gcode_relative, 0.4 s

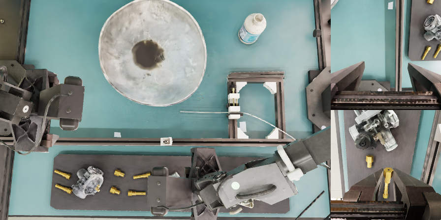R -205 -52 89, 0 18 -98, 100 0 0, 13. L -75 239 185, -2 -18 -98, -100 3 1, 67. Camera -164 11 793, 18 1 -98, 2 -100 0

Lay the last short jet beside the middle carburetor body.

T1 G91 G1 X-1.4 Y-0.1 Z-11.5 A0.3 B0.0 C0.5 S0.0
T2 G91 G1 X7.1 Y1.7 Z0.3 A-0.6 B-0.1 C0.7 S67.8
